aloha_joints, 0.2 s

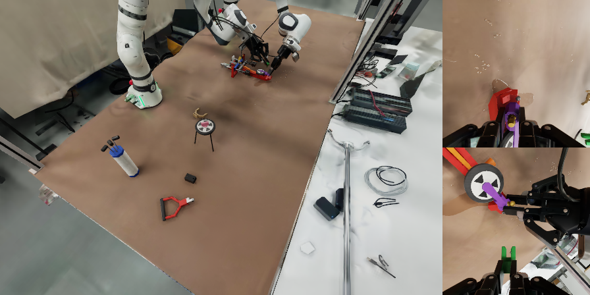R joints 46 24 -1 -112 -81 148 -25, 541 -49 154, 73 2 -68, 43 76 48, 13. L joints -21 54 -16 -81 -42 130 6, 560 12 55, -27 -65 -71, 0 -74 67, 20. Camera 855 -1124 852, -29 49 -82, 87 49 -2
[-0.360, 0.934, -0.271, -1.415, -0.740, 2.267, 0.110, 0.23, 0.806, 0.428, -0.012, -1.954, -1.406, 2.588, -0.437, 0.15]

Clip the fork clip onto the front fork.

[-0.360, 0.934, -0.271, -1.415, -0.740, 2.267, 0.110, 0.35, 0.806, 0.428, -0.012, -1.954, -1.406, 2.588, -0.437, 0.00]
